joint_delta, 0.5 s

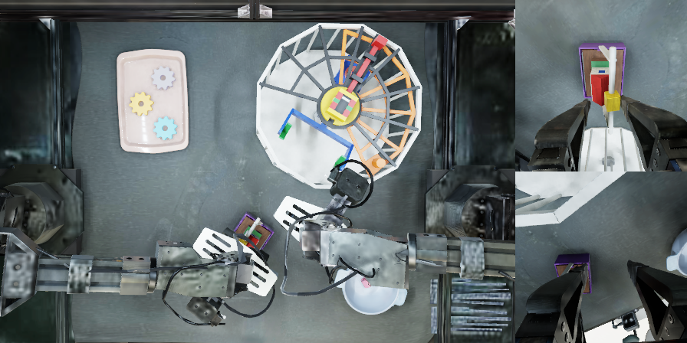R joints -1 4 14 1 71 123, -9 -101 144, -1 0 -100, -54 -84 1, 43. L joints -7 18 1 -2 67 116, -57 18 117, -4 -8 -100, 55 83 -9, 33. Camera 113 0 897, -3 -1 -100, 0 -100 1

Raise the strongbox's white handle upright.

R500500500500500500501 L485546427522573481499
